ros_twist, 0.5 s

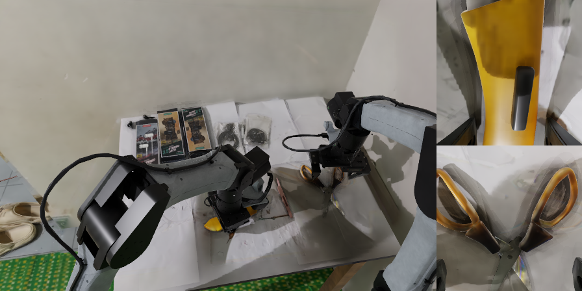R 332 -304 56, -1 0 -100, -12 -99 0, 95. L 246 -11 13, -2 3 -100, -94 -35 1, 51. Camera -75 41 742, 61 -6 -79, -9 -100 0

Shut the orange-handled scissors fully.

right_twist: {linear: {x: -0.003, y: 0.003, z: -0.024}, angular: {x: 0.00, y: 0.00, z: 0.00}}
right_gripper: {position: 0.095}
left_twist: {linear: {x: -0.001, y: 0.003, z: 0.083}, angular: {x: 0.01, y: 0.02, z: 0.00}}
left_gripper: {position: 0.053}
